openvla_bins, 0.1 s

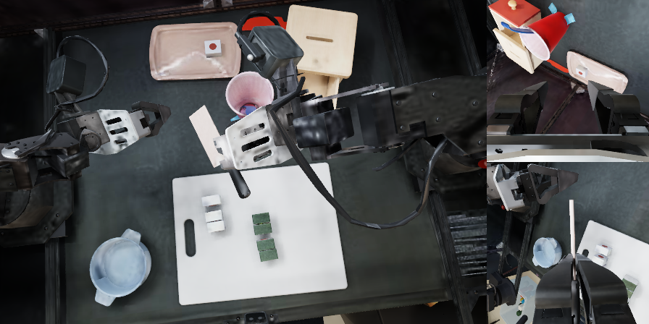R -27 -24 430, -67 6 74, 70 -30 65, 2. L -155 -81 540, 51 -41 76, -81 8 59, 53. Camera 714, -1 -19 -98

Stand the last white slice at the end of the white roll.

129 134 135 131 129 122 0 129 117 134 131 124 130 241
